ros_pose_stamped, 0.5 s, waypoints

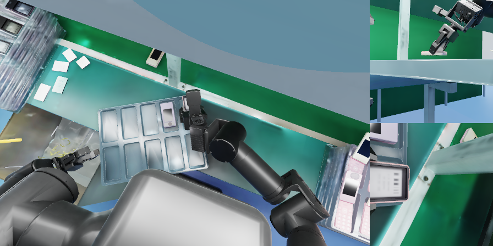R 389 86 63, 56 32 -77, 50 -87 0, 52. L 98 392 19, 78 -63 0, 0 0 -100, 84. Camera 162 23 850, 20 8 -98, 36 -93 0
right_pose: {position: {x: 0.3894, y: 0.0855, z: 0.0633}, orientation: {x: -0.908, y: -0.243, z: -0.330, w: 0.089}}
right_gripper: {position: 0.0525}
left_pose: {position: {x: 0.0982, y: 0.3923, z: 0.0186}, orientation: {x: -0.306, y: 0.638, z: -0.637, w: 0.306}}
left_gripper: {position: 0.0844}

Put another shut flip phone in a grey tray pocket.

right_pose: {position: {x: 0.3803, y: 0.0906, z: 0.0577}, orientation: {x: -0.906, y: -0.248, z: -0.333, w: 0.089}}
right_gripper: {position: 0.0120}
left_pose: {position: {x: 0.0982, y: 0.3923, z: 0.0186}, orientation: {x: -0.307, y: 0.638, z: -0.637, w: 0.306}}
left_gripper: {position: 0.0851}
